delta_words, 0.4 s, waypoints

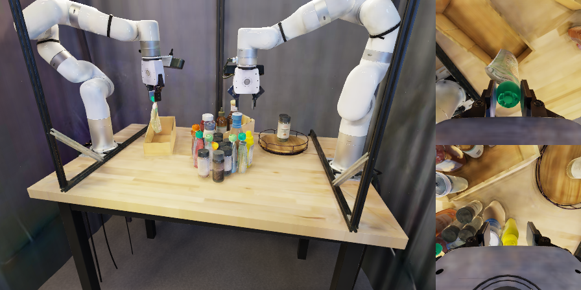R 118 271 1058, 1 100 0, 100 -1 2, 56. L -272 244 1102, 0 100 0, 75 0 -66, 30. Camera 502, 0 39 92, 100 0 0

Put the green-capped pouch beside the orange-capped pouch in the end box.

R left 38 near 32 cw 1 open 1 L left 22 down 12 away 4 ccw 9 close 30
